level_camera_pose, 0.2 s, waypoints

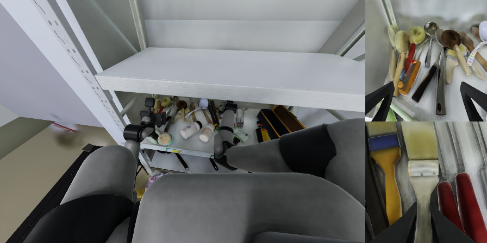R 324 542 576, 25 79 56, 92 -1 -39, 18. L -149 405 457, 13 41 90, 99 -1 -14, 89. Base. Camera 563, 0 72 70, 100 0 0
R581636394525579556592499461018 L463601364513541590599499486089 B500500500

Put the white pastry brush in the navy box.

R580629394525579557592499461000
